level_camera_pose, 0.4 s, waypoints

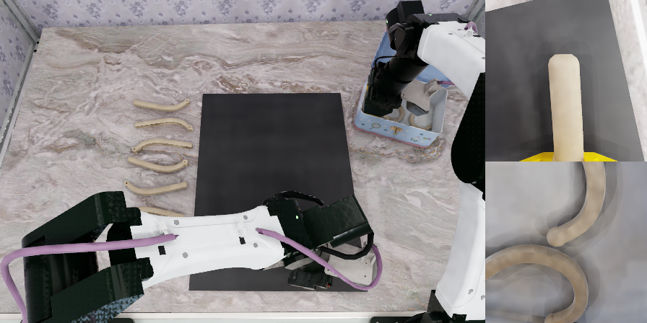R 269 666 468, -12 99 12, -24 9 -97, 20. L 131 670 114, 38 92 -8, -23 1 -97, 11. Camera 704, -2 90 44, 100 2 0
R567667367488599512476509403020 L533668279538592492477501403011

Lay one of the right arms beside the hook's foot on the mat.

L532672278535593491477499403000
